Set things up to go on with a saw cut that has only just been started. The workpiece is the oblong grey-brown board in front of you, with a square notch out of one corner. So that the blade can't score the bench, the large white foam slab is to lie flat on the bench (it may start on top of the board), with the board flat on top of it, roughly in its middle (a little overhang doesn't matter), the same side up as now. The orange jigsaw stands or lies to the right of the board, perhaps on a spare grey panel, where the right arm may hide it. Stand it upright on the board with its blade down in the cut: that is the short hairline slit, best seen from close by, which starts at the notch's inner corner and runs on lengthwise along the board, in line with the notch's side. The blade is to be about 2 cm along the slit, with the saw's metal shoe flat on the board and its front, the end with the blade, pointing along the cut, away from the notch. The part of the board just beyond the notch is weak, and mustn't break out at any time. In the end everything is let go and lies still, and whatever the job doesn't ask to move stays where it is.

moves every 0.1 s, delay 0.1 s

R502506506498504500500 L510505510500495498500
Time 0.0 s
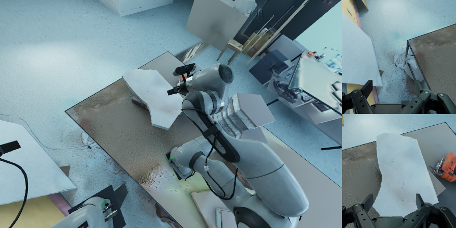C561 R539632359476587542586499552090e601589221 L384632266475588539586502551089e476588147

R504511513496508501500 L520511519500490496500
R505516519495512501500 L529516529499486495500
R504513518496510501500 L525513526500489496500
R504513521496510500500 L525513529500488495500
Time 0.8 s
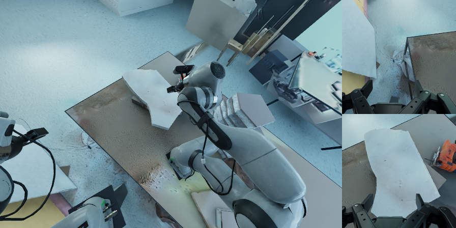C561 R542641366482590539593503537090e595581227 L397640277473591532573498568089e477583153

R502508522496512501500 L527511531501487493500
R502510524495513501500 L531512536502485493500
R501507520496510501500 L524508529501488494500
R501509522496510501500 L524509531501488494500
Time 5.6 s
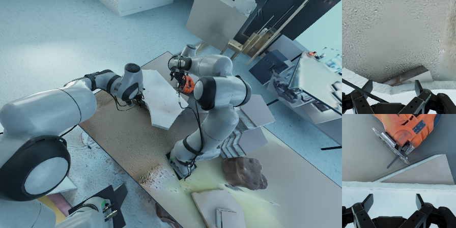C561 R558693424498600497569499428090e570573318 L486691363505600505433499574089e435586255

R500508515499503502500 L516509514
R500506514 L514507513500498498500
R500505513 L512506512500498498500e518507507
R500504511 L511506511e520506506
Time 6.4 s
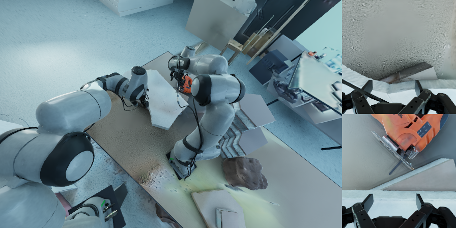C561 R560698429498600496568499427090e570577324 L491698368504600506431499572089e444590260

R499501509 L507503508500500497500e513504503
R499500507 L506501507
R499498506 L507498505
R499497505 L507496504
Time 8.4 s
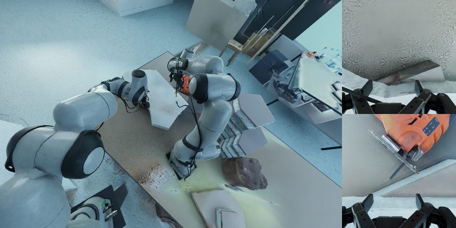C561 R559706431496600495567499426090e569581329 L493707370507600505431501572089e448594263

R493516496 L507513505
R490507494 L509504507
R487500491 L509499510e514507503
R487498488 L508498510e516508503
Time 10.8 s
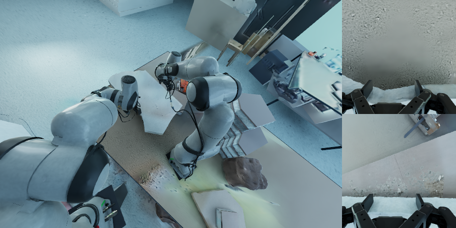C561 R533704415495600498574502432090e562574319 L477708354502600500425502566089e454582251

R456498440498498498500 L496483480507497496500
R451498437498497498500 L492484476507497496500e496476468
R458498444498498498500 L498484484507498497500e499481473
R457497442498498499500 L497483483507497497500
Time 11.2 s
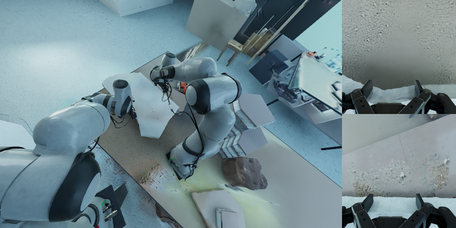C561 R524704408495600497576502435090e561573316 L469708345503600501423502564089e452577245

R469497451 L507483493507498498500
R466498447499498499500 L504484489507498498500
R461498442 L499484484506498498500
R454498437499498498500 L492485478506497498500
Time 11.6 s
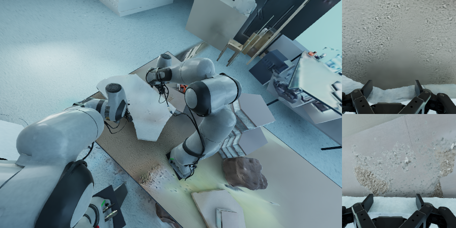C561 R517704403495600497577502437090e559572313 L464707338503600501422502562089e451573240

R461497443 L498484485506498497500
R460497442499498498500 L497483484507498497500
R459497441499498499500 L496482484507498497500
R454497438499497499500 L492483480507497498500
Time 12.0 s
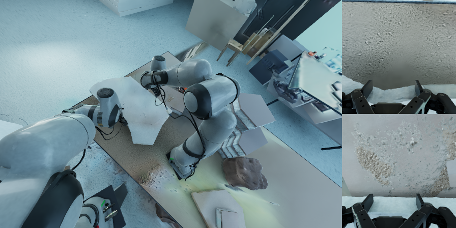C561 R507704396496600496579501439090e557571311 L457708329503600500420502560089e448570234

R462497444 L498483488507498498500
R461497443 L497482487507498498500
R460497442500498498500 L495482486508498498500
R456497438500498498500 L491482482508497498500
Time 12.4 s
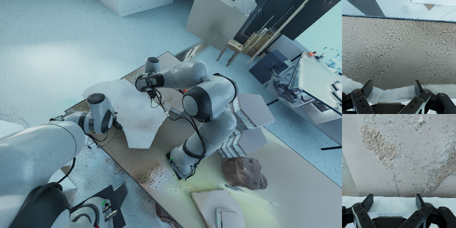C561 R498704388496600495581501441090e555570309 L450708321503600500418503557089e446567228

R463498444 L497482489508498498500
R462498443500498499500 L496482488508498499500
R461498442 L495481487508498499500
R457498439500498499500 L491482484507498499500
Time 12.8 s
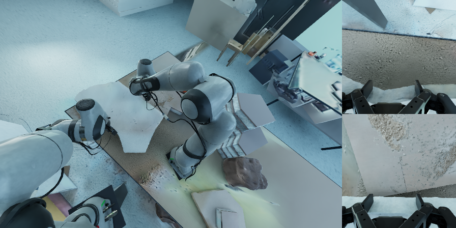C561 R489704381496600495583500444090e553570308 L443708312504600501416503555089e443565222

R464498445 L496481491507498499500
R464506445501499499500 L495489491507498500500
R464514445501499499500 L495497492508498500500
R468516450 L498498497508499500500
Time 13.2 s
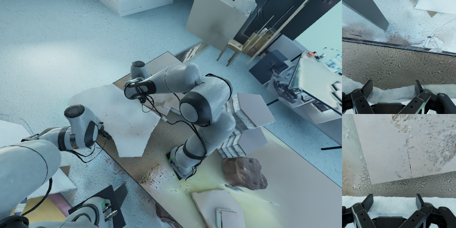C561 R481704374497600495584500446090e551570306 L436709304505600501415504552089e441563217

R473527454 L501508502507499500500
R479536459 L506515508507500500500
R482543463 L508523513507500500500
R483547465 L508531514506501501500
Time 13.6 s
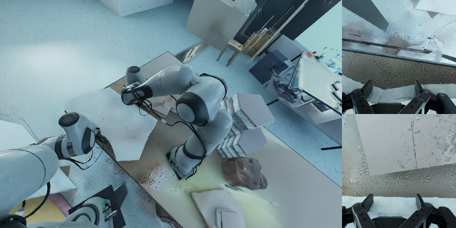C561 R476711370497600496585500447090e548572308 L433714298505600503414503551089e441564218

R484541467 L509529516505501501500
R485534469 L512524518504501501500
R487524472 L514515520504500501500
R488516474 L514507523505500501500
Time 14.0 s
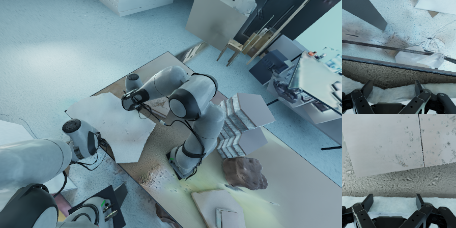C561 R475723367497600495585500447090e543577313 L431725296505600503414503551089e442567227

R491510481 L511501517505501500500
R495507487 L507498510505501499500
R498504493 L503497503504501500500
R501502499 L499497495504501500500
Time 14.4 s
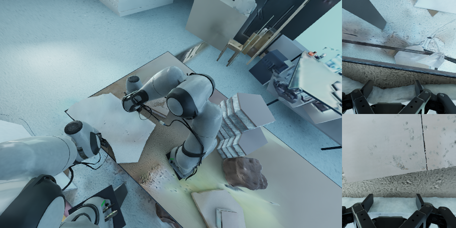C561 R476726367497600495584500446090e542579315 L431727297505600504414502551089e443568230

R503493504 L497490489
R505485508 L495483483
R505465507 L498463481
R505446504 L500444481
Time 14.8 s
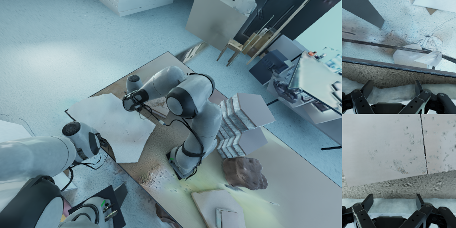C561 R476726369497600495584500446090e542578315 L429726298504600507414500552089e442567229

R504451499 L503450481
R503462494 L506462480
R504479491 L506480478
R504493490 L505494478
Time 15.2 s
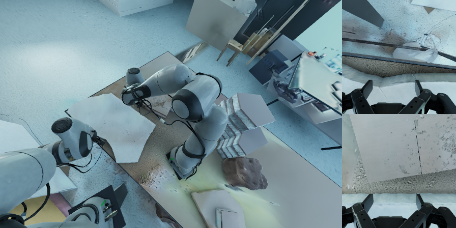C561 R476714372498600496584500446090e546575311 L429714298505599509415500553089e440563216

R505499490 L503500480497499501500
R505500490 L502500483497499501500
R504499492 L502498487
R503497495 L502496492
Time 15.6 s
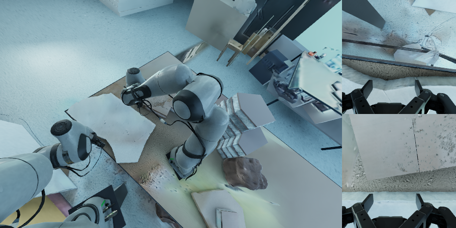C561 R477714371498600495584499446090e546574310 L429714295505600507415501552089e440562213

R502495498 L502495496
R501495500 L502496499
R500496501 L502498500
hold
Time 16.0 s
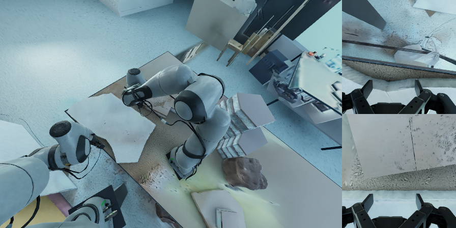C561 R478713370498600495584499446090e547573309 L429713293505600507414501552089e439562210

hold
R499502501 L499502501
R499502500 L499502501
R499502501 L499502501
R499502501 L499502501
R499502501 L499502501
R499502501 L499502501
R499502501 L499502501
R499502501 L499502501
R512483506 L504487513
R525464510 L510471524
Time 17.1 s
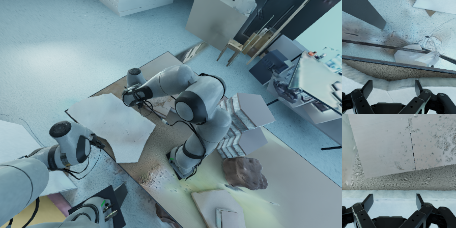C561 R478712370497600496584500446090e548572308 L430712293505600507415501552089e439562210

R538459514499501500500 L514467534501501500500
R547458514499502499500 L517466539502503500500
R551463511499503499500 L517471538502504500500
R539476504499503498500 L513480526501503500500
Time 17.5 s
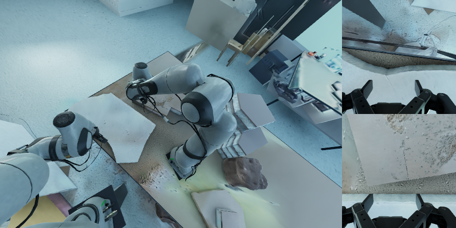C561 R486704375496600495584501446090e553569305 L433705302504600507415500553089e440562209

R539486503498503498500 L515487526501504499500
R540493504498504498500 L516492530502505499500
R545495507497505498500 L519495536502507499500
R538495506498505498500 L517498531501506499500
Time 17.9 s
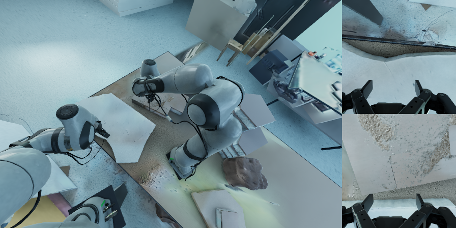C561 R497700378496600495582500443090e557567302 L436700309504599510417498556089e441562210

R539494506497505499500 L519501534501507499500
R541493506497505499500 L519503537501508499500
R546492508497506499500 L521503541502510498500
R538492505498504499500 L518503534502508498500
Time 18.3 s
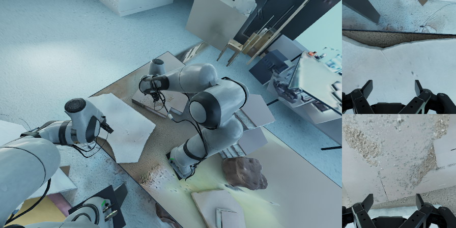C561 R508701382496600493579498438090e560567302 L440699317504599511420496560089e442563215

R538492506498505499500 L520504536502508497500
R539492505497505499500 L521503538502509497500
R544492507497506499500 L524502543503510497500
R536492505497504499500 L520502536502508497500
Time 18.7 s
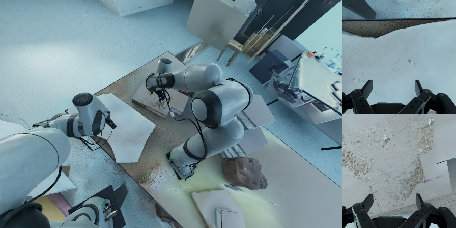C561 R520701386496600492575497434090e562566302 L444699326504599513425495566089e443565222

R537492506497505499500 L521503536502508497500
R538492506497505499500 L522503538502508496500
R542492509497506499500 L524502541503509496500
R534492507498504499500 L521502534502508497500
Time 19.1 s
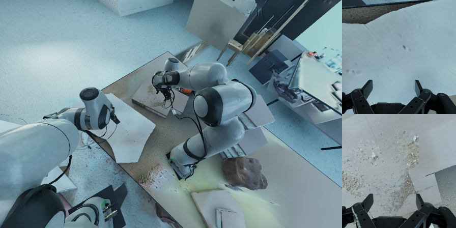C561 R531701389496599490572496430090e565566303 L448699335505599515429493571089e445567229

R535492509497504499500 L521503535502508497500
R537491510497505499500 L522503537502509497500
R541491513497506499500 L524502542502510497500
R533492512497504499500 L521502535502508497500
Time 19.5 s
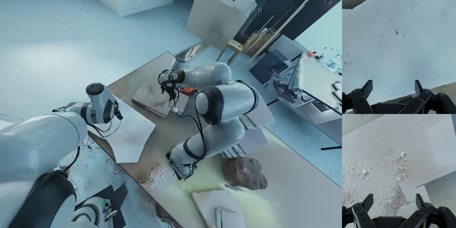C561 R542701392496599489568495427090e567566304 L452699344506598517434491575089e446570235

R535493513497504499500 L522503536502508496500
R536494515496505499500 L523503538502509496500
R541496517496506499500 L524503541502510496500
R533497515496504499500 L521502535502508497500
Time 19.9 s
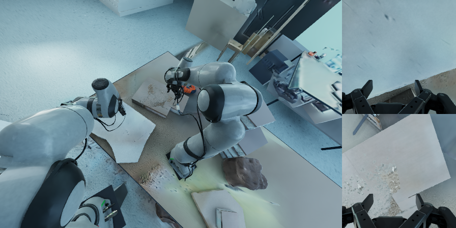C561 R553699395495599488564494424090e569566304 L457699353508598518440490579089e447573241

R535499517496504499500 L521503536502508497500
R536499517496505499500 L522503538502509497500
R541499519496506499500 L524503542502510497500
R533499516496505499500 L520503535502508497500
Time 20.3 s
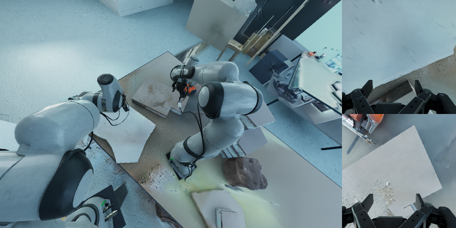C561 R564699399495599487560493421090e571567307 L461699362509598519445489583089e448577246

R535499517496505499500 L520505535502508497500
R537500518495505499500 L520508535502508497500
R542500520495505499500 L522508538502509497500
R534500517496504499500 L519507531502507497500
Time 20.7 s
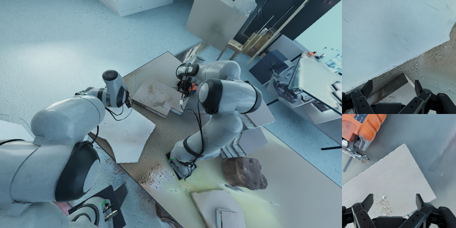C561 R575699402494599485556491418090e573569311 L465700371510597521450487585089e449582252

R533507517496504499500 L519512532501507497500
R530512515496503499500 L518516531501506497500
R529514514496502499500 L518517530501506497500
R523512512497501500500 L516514525501505497500
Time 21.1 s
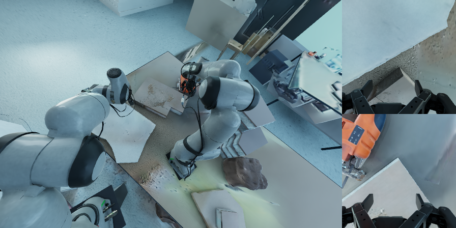C561 R585701406494599484553490416090e575571316 L469703378511597521453486587089e450588257

R519512511 L514514522501504497500
R516511510 L513513518500504498500
R514510509 L512511516500503498500
R513509509 L512510514500503498500
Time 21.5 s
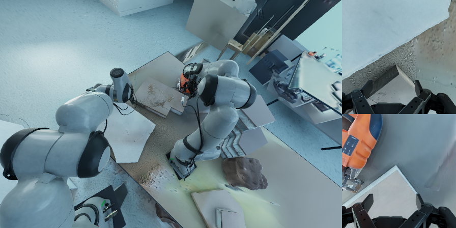C561 R590706408493598483552489416090e576574320 L471707383512597521454486588089e451593262

R512508509 L512509513501503498500
R511507510 L512508512501503498500
R511507510 L512508511501503498500
R511507509 L511508511501503498500
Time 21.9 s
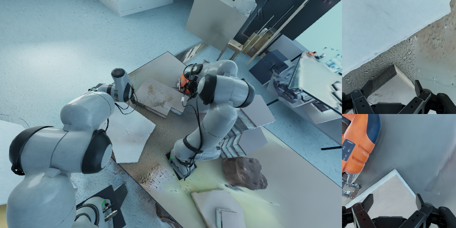C561 R593708408493598482552488416090e576576322 L472709385512597521454487588089e451596264

R510506509 L511507510501503498500
R509504508 L511506509501503498500
R507502507 L510504507500503498500
R506500507 L510502506500503498500
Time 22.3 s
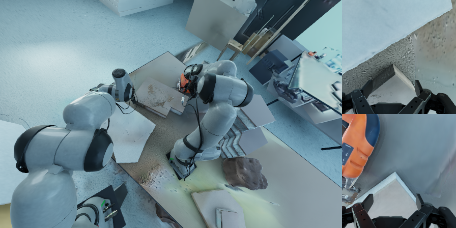C561 R594710409493598482552488416090e577577324 L472711387513597521454487588089e451597265

R505500507 L509502505500503498500
R505499506 L509501505501503498500
R505500506 L508502504501503499500
R504500505 L507502503
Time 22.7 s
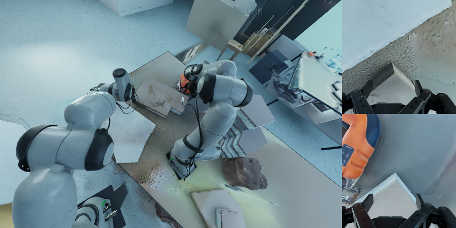C561 R595710410493598482552489416090e577577324 L473711388513597521455487588089e452598266

R502500503 L504501502
hold
L498499500
R499499498 L497499500
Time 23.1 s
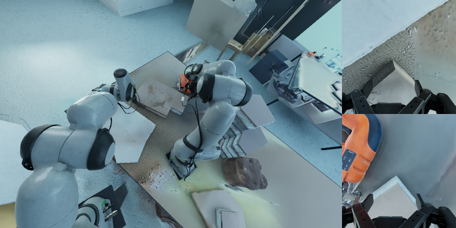C561 R596710411494598483552488415090e577578325 L475712388515597522456487589089e452599266

R499498498 L498499499
R500499498
hold
hold
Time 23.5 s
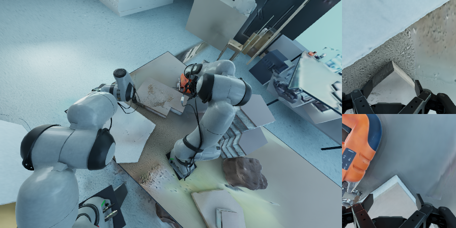C561 R595710411494598482552488416090e577578326 L475712388514597522456486589089e452599266

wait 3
R499510499 L499510499
R499522499 L500522499
R499532499 L500532500
R499538501 L500538501
R498533502 L500532502
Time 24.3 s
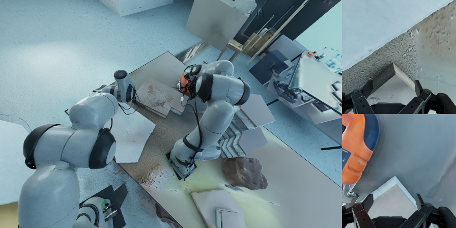C561 R596714410494598481552486416090e577579327 L475716388514597521456487589089e453601267

R495528502 L504527504
R493522502 L507520505
R491517503 L508515506
R489512503 L511510508
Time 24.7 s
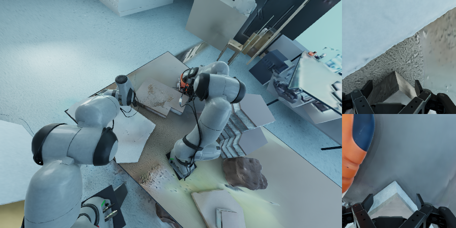C561 R596722409495598480552485416090e576583331 L475724387513597520456487589089e453605269

R488508502 L512507508
R488505501 L512505508
R487504500 L512504508
R487504499 L512503508
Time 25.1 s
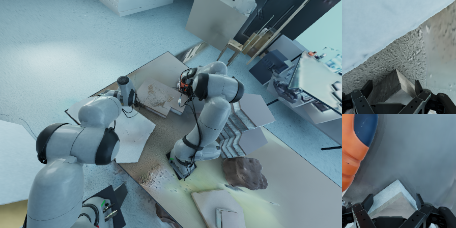C561 R593724410495598480553486416090e575584332 L477726387514597521457487589089e454606270

R487504498 L515503508
R489504498 L515503507
R489504498 L514503506
R489504498 L514503505
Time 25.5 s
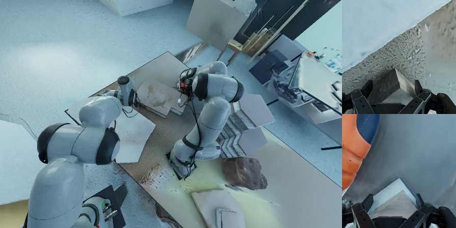C561 R593724410495598480553486416090e575584332 L477726388513597521457487589089e454607270

R489504498 L514503505
R489504498 L514503505
R489503498 L514503505
R489503498 L513503505
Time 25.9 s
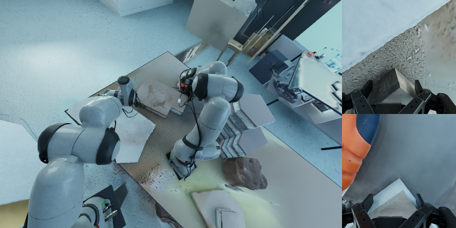C561 R593724410495598480553486416090e575584332 L477726388513597521457487589089e455607270

R489502498 L513503504
R489502497 L512503502
R489502497 L511503500
R489502497 L511503500
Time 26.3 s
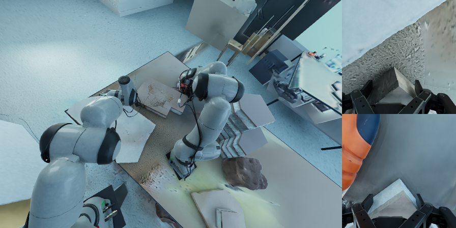C561 R593725410495598482553487416090e575583332 L478726389513597522456486589089e455608271

R489502497 L511503500
R489502497 L511503500
R489502497 L511503500
R489502497 L511503500
R489502497 L511503500
R489502497 L511503500
R489502497 L511503500
R485502496 L514503501
R482502496 L518503502
R478501495 L522502503
R474500494 L526501503
R470498493 L530498504
R466495492 L533496505
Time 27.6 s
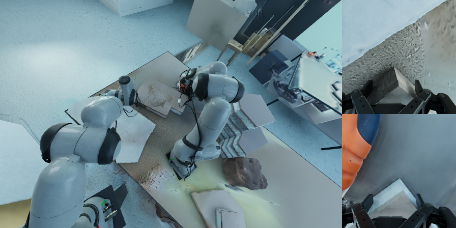C561 R593724410495598483553488416090e575583332 L478726389513597521456486589089e455608271

R462490491 L538490506
R457484490 L542485507
R453472489498502501500 L547472507501501497500
R449459488497503502500 L551459508501501497500
